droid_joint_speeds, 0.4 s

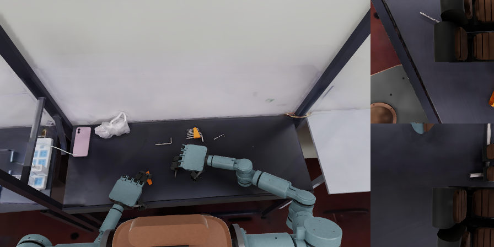R joints 134 -75 8 66 -28 16 -116, 371 -65 26, -7 -20 -98, -67 -72 20, 73, tips -75 -64 115, -92 -148 119, -69 -161 116, -14 -82 62, 6 -92 54. L joints -47 -93 -67 114 -120 -2 -38, 269 149 21, -17 0 -99, 99 -2 -17, 118, tips -80 58 118, -107 190 104, -82 203 99, -12 83 61, 8 92 53. Camera -28 -20 1284, 45 -3 -89, -5 -100 1

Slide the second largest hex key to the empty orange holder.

[-0.20, -0.15, 0.06, 0.21, -0.10, -0.66, 0.04, 0.47, 0.000, 0.000, 0.000, 0.000, 0.000, 0.000, 0.000, 0.000, 0.000, 0.000, 0.000, 0.000, 0.000, 0.000, 0.000, 0.46, -0.86, -0.21, -0.13, 0.04, -0.56, 0.65, 0.21, 0.000, 0.000, 0.000, 0.000, 0.000, 0.000, 0.001, -0.003, 0.002, 0.000, 0.000, 0.000, 0.000, 0.000, 0.000]
